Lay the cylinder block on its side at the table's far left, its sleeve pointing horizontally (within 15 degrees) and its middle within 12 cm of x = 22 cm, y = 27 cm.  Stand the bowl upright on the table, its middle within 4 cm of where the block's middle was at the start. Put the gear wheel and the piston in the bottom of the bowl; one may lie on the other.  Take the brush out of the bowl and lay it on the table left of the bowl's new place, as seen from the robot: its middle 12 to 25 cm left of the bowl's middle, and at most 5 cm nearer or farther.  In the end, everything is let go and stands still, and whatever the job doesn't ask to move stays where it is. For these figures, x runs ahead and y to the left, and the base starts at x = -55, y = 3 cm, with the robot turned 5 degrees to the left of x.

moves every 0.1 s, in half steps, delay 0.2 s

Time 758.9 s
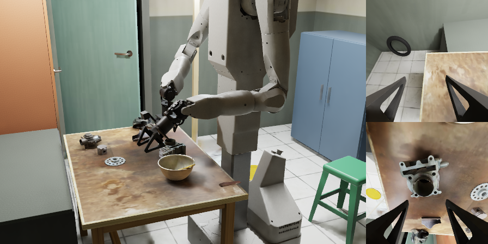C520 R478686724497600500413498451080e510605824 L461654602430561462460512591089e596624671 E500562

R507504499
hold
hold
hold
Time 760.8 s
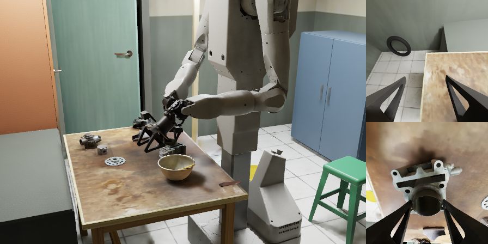C520 R483700723499600501412500452064e522612819 L461654602430561462460512591089e596624671 E500562

hold
hold
hold
R499500502500500500460
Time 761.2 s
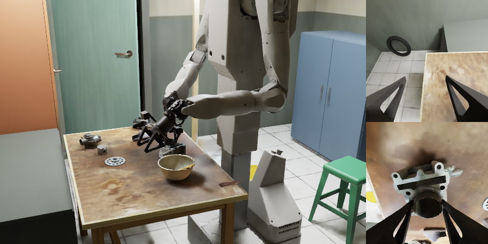C520 R484700723499600500412499452061e524613818 L461654602430561462460512591089e596624671 E500562

R500500500500500500460
R500500500500500500460
R500500500500500500460
R500500500500500500460
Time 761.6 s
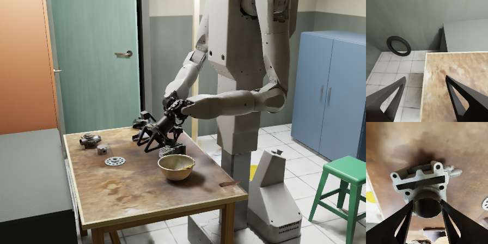C520 R484700723499600500412499452058e524613818 L461654602430561462460512591089e596624671 E500562

R500492500
R500486500
R501468498
R500450496
R496442494e507498508
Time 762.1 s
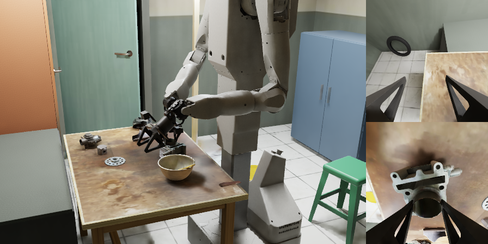C520 R485700724499600501413500451058e524613819 L461654602430561462460512591089e596624671 E500562

R482438487496500505490e512502503
R482458487495502506490
R495476482
R504488486
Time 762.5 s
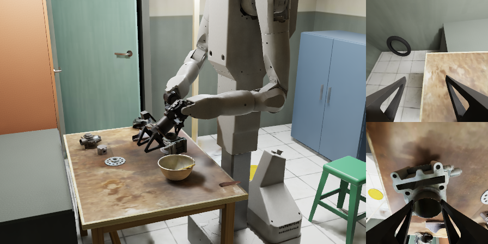C520 R484692726498600502412499452058e525612822 L461654602430561462460512591089e596624671 E500562

R499490488
R492486488
R491486487
R491490491
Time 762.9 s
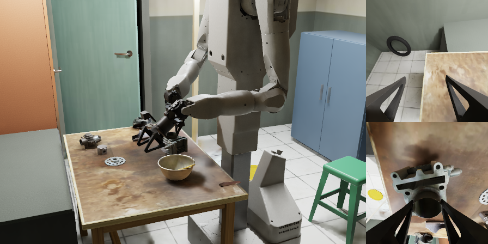C520 R486692725500600502412501452058e526612822 L461654602430561462460512591089e596624671 E500562

R494494495
hold
hold
hold
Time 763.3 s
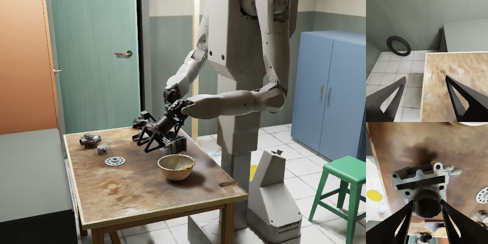C520 R485690724499600500412499452058e525612821 L461654602430561462460512591089e596624671 E500562

R495500496499498502490 L501504503501502498460
R490498493498498504490 L504506506503506499460
R475494486493498510490 L508514515506514496470
R465494480490498513490e522510490 L513522519505520494491
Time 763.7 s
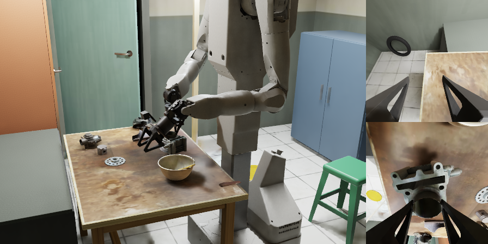C520 R484690724499600500412499452058e526612821 L461655603430561463462511592053e597624670 E500562

R449490472484498519490e528512487 L524532524507526490500
R446490464481496522490 L530540531510530489500
R450494459481494522490 L532544535510534489500
R450494461481496522490 L531544532510536487500
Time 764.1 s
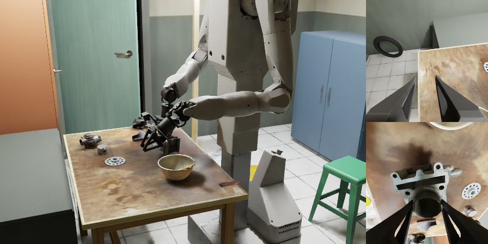C520 R474688718485598490415482451058e528614819 L462659610427565481480505598043e602622662 E500562

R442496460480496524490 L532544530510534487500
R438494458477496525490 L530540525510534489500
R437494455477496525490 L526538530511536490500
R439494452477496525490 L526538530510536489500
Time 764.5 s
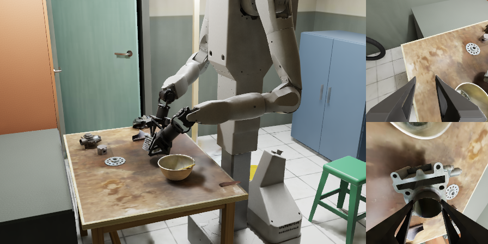C520 R464687710473593476420464452058e529615816 L469668620431572507506496600043e608619650 E500562

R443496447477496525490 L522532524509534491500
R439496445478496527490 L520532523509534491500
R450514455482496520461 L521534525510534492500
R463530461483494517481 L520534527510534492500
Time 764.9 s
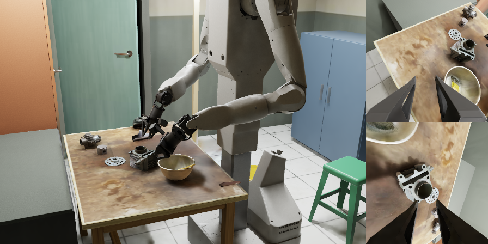C520 R450682697456579458431440459019e530617811 L474676629442575532532485594043e608615639 E500562

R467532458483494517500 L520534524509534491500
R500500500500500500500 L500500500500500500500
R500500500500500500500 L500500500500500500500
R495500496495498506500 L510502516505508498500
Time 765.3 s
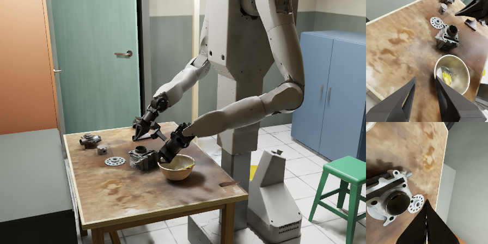C520 R443683689451571449438431463000e529619805 L477682634452575545546478586043e605612633 E500562

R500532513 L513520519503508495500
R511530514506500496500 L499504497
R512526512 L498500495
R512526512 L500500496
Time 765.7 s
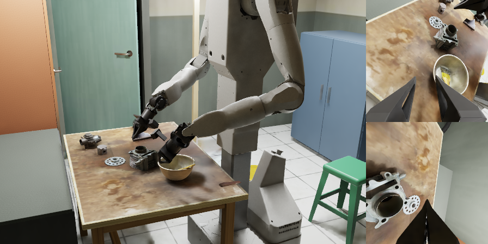C520 R440679688448566446441427466000e528619805 L479682637454574549549475584043e605612632 E500562

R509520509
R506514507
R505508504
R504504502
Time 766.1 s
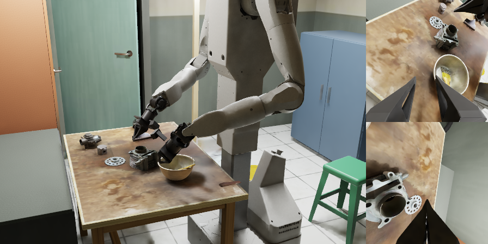C520 R441681688449568447441428465000e528619805 L478682636454575548549475584043e605612632 E500562

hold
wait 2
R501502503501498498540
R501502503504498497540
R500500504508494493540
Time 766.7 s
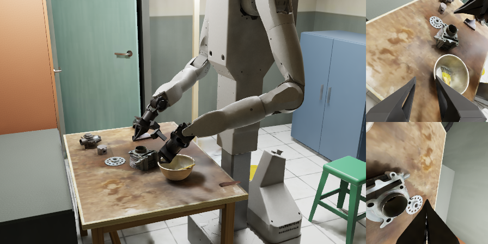C520 R442681689449568448440428464010e528619805 L479682636454575548549476584043e605612632 E500562

R502498505511490490540
R495494511517486488536
R489488510520482485521
R488486512521482483506
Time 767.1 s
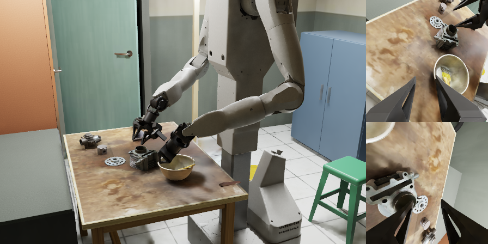C520 R445685691459578452437438454073e524617806 L479682636454575548549476584043e605612632 E500562

R489488510521482483500
R492492512524480482500
R495494511525480481500
R492492512522482481500
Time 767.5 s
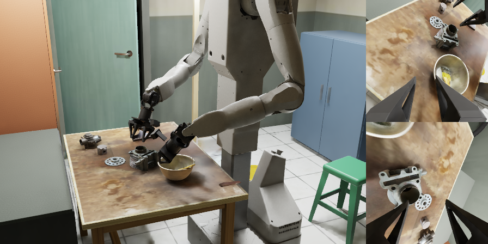C520 R446684694477589461437456436079e515615805 L479682636454575548549476584043e605612632 E500562

R490490513522482481500
R492492512524482482500
R495494511525482481500
R494498508519484482500
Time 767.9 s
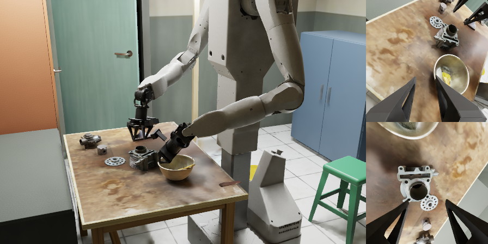C520 R447684697495597476441478422079e505612801 L479682636454575548549476584043e605612632 E500562

R494504504516484485500
R498512499512488488500
R501516498510492493500
R499512497506496496500
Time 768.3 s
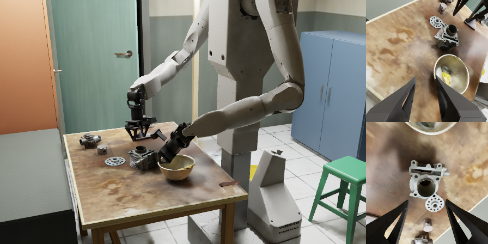C520 R446686700508599490448496415079e499610796 L479682636454575548549476584043e605612632 E500562

R501504498
R496504498
R496508498
R499510497
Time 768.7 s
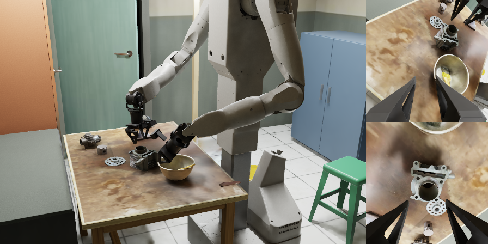C520 R447689700511599492449499414079e498610793 L479682636454575548549476584043e605612632 E500562

R502510496501498498500
R500504496
R497498496
R495494496
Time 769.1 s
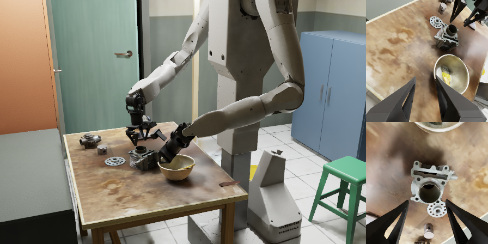C520 R448691700512599494449501414079e499611792 L479682636454575548549476584043e605612632 E500562

R495494497
R496496498
R496496498
R496496498
R496498498
hold
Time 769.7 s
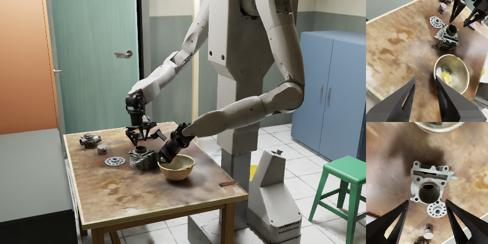C520 R447691700512599493449500414079e498611792 L478682636454575548549476584043e605612632 E500562

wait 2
R502506496
R504510497
R503520493
R504528491
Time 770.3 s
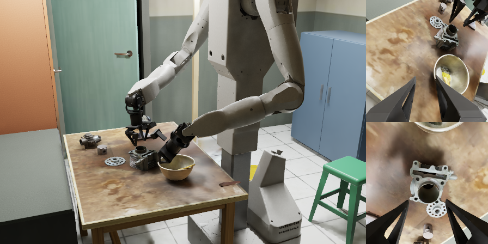C520 R447691700512599493449500414079e498611791 L478682636454575548549476584043e605612632 E500562

R507534494
R507534494
R504530497500500500488
R504524497500500500488
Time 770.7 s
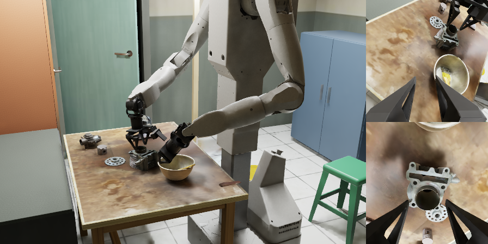C520 R448697698512599493449500414079e499611788 L478682636454575548549476584043e605612632 E500562

R503512499500500500488
R501504498500500500495
hold
hold
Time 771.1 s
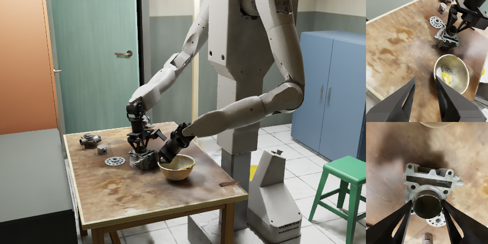C520 R449700698512599493449500414061e500612787 L478682636454575548549476584043e605612632 E500562

hold
hold
R499500502500500500460
R500500500500500500460
R500500500500500500460
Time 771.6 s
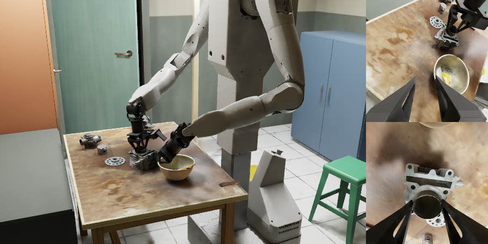C520 R449700698512599493449500414058e500612787 L478682636454575548549476584043e605612632 E500562

R500500500500500500460
R500502500500500500460
R500494500
R500486500
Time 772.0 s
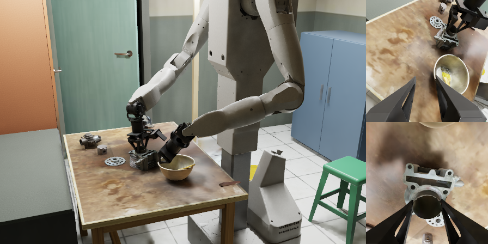C520 R449700698512599493449500414058e500612787 L478682636454575548549476584043e605612632 E500562

R499470502
R501452498
R496442494
R486436487
R482452487495502502490
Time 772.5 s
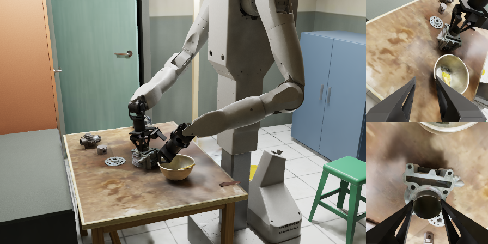C520 R452696700513599496451503413058e500612789 L478682636454575548549476584043e605612632 E500562

R485470489
R491482487
R493482486
R492482485
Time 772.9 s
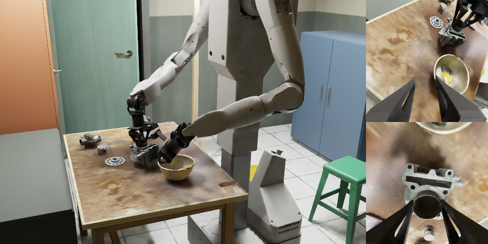C520 R450692700512599495450502413058e499611791 L478682636454575548549476584043e605612632 E500562

R492484489
R491488491
R494492495
R499496497
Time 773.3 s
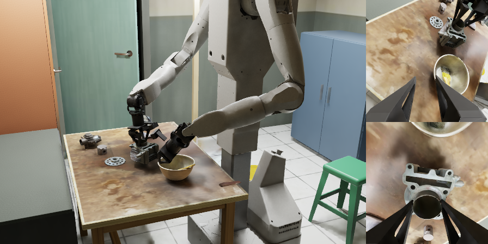C520 R449691699512599494450501413058e499611791 L478682636454575548549476584043e605612632 E500562

hold
hold
hold
hold
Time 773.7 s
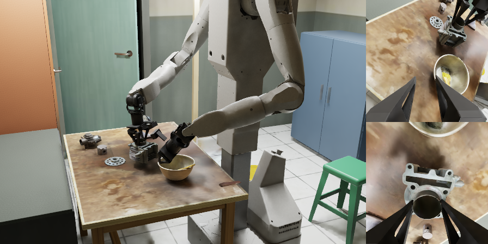C520 R449690699512599494450500413058e499611791 L478682636454575548549476584043e605612632 E500562

R500502496498500504490 L501504503500502500500
R497500492496500505490 L504506506503504499500
R492498483489500510490 L506514511504512497500
R489496475482500514490 L511520518506520496500
R484494468478500519490 L510528522506522496500
R479494464475500521490 L509532519507524494500
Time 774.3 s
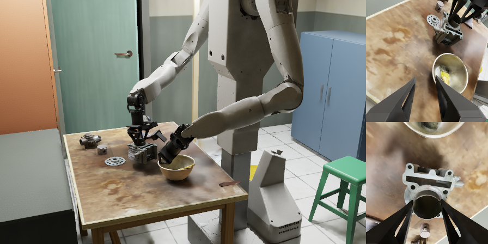C520 R447689695506599486450491414058e500611792 L480685640460574554555472579043e603612631 E500562

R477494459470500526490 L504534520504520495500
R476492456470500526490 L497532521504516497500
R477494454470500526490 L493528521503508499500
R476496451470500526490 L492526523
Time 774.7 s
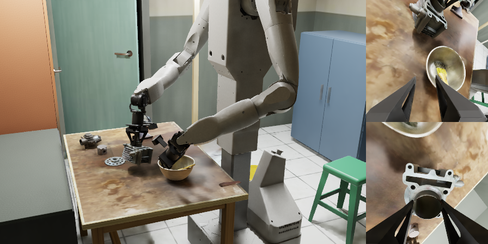C520 R443688686490594468454467417058e503612794 L482692643471573562564467569043e597612630 E500562

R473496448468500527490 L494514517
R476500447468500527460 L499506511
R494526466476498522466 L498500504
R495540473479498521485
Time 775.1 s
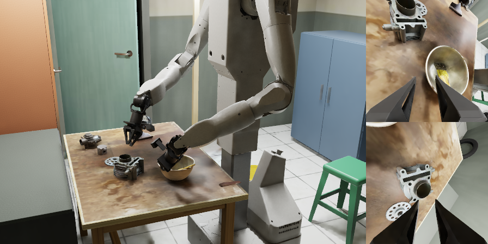C520 R434680672471578444464437431014e505614793 L481695646472572563565466568043e594612631 E500562

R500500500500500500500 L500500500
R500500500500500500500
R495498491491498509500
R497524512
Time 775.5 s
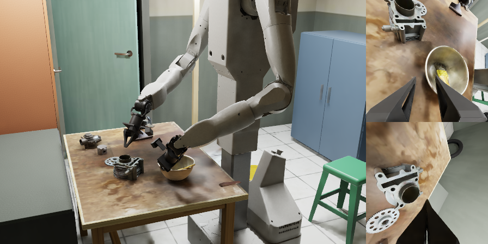C520 R434678666467569436469428438000e506615791 L481695646472572563565466568043e594612632 E500562

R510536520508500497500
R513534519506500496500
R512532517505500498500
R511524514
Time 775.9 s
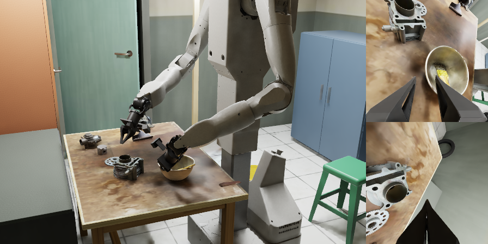C520 R430677665464567435471425440000e506614790 L481695646472572563565466568043e594612632 E500562

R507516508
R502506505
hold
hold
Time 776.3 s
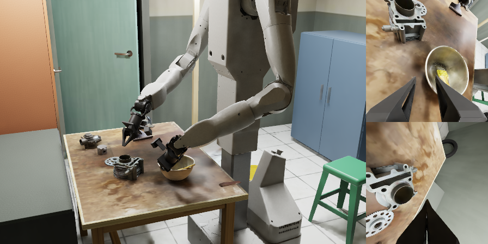C520 R432680667465568436471427438000e507615791 L481695646472572563565466568043e594612632 E500562

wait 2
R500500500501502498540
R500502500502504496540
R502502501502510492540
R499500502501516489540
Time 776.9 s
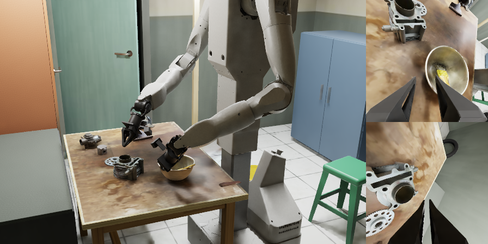C520 R432681667465569437470428438030e507615790 L481695646472572563565466568043e594612632 E500562

R503502503499522482536
R509502500499524478521
R510502498500526476507
R507502499502528477500
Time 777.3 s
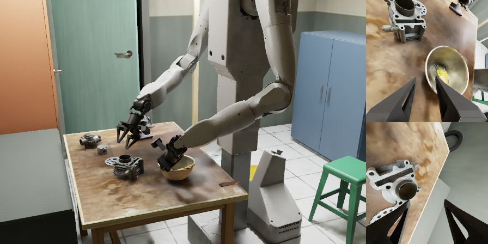C520 R431681670463574443454433443078e509616789 L481695646472572563565466568043e594612632 E500562

R507500499502530477500
R510500498500530476500
R510502498500528476500
R509504500500528476500
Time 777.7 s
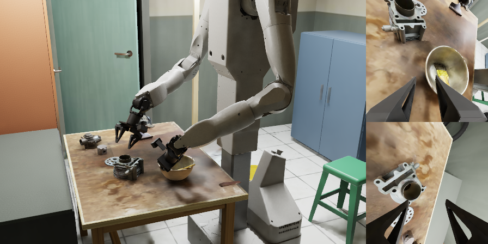C520 R430681671464580452432443454079e512617784 L481695646472572563565466568043e594612632 E500562

R506502501500530476500
R506502501500530476500
R509504500500528476500
R511504501500528476500
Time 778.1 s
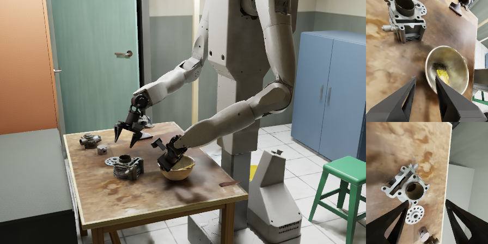C520 R430681672468586460416455470079e515618778 L481695646472572563565466568043e594612632 E500562

R510504502501530474500
R509504500501528474500
R507504499500528476500
R505502498500528476500
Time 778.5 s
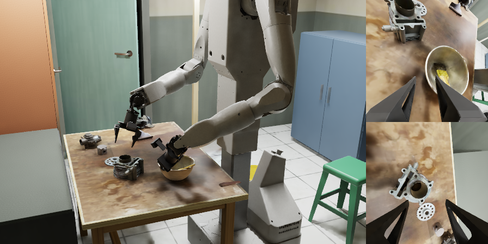C520 R431682674476591467405470489079e516619772 L481695646472572563565466568043e594612632 E500562

R505500498500530476500
R503498497500530476500
R505502494499526478500
R503510493500522480500e514496447
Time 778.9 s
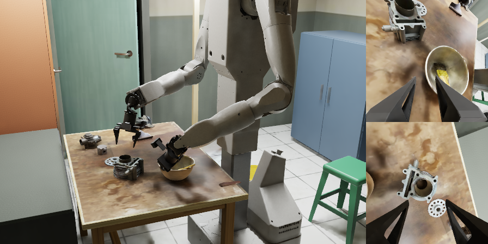C520 R432684676484595472401486510079e518619766 L481695646472572563565466568043e594612632 E500562

R502516490500516485500e515496448
R508516482498510490500
R516514481497504492500
R507514490498504495500
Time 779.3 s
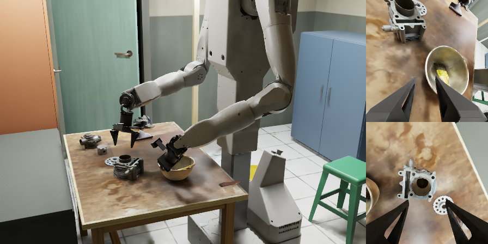C520 R431686676490596474402496522079e519618759 L481695646472572563565466568043e594612632 E500562

R500514496
R501514494e507496475
R499508493e507496475
R504502486
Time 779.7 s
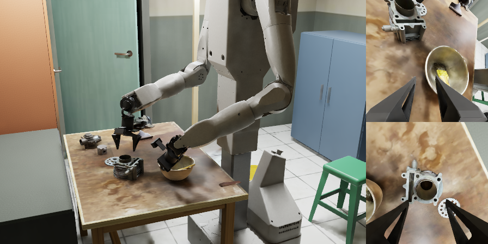C520 R432690676492596475403498524079e520618756 L481695646472572563565466568043e594612632 E500562

R509500486
R506500492
R504498495
R502498496
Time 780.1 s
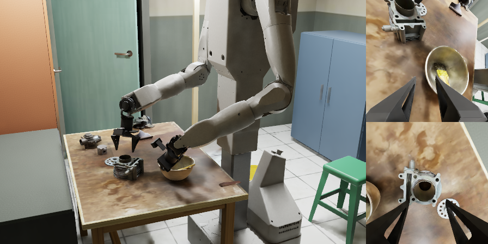C520 R431690675491596475403498524079e520617754 L481695646472572563565466568043e594612632 E500562

R502498496
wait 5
R500506496501502498500
R502510492
R500520485
R499526482
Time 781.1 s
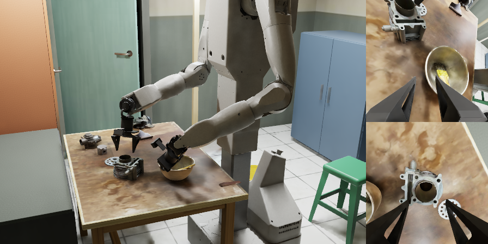C520 R433691674493596474403500524079e520617753 L481695646472572563565466568043e594612632 E500562

R497516488
R498514490
R495516491
R494512495
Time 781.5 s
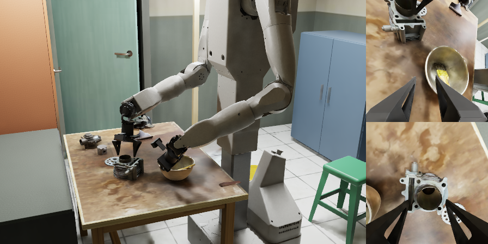C520 R433696671493596474403500524079e520616749 L481695646472572563565466568043e594612632 E500562

R496510494500502500491
R495512496500502500491
R495508497502500501495
R495506497502500501494
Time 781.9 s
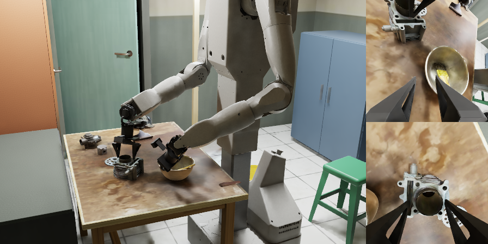C520 R433698670494597475403500525070e519615747 L481695646472572563565466568043e594612632 E500562

R493506497499500502494
R495506496499500502494
R499506497
hold
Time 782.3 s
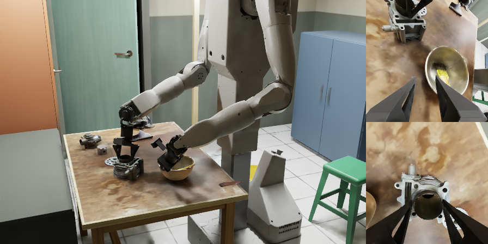C520 R432700670493596475403500525063e519615746 L481695646472572563565466568043e594612632 E500562

Re493500506
Re494500508
hold
R498502504
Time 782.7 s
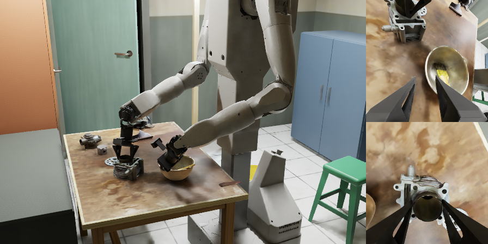C520 R432700669492596474403499525062e518615746 L481695646472572563565466568043e594612632 E500562

R499502502500500500460
R501502503500500500460
R502500501500500500460
R501500498500500500460
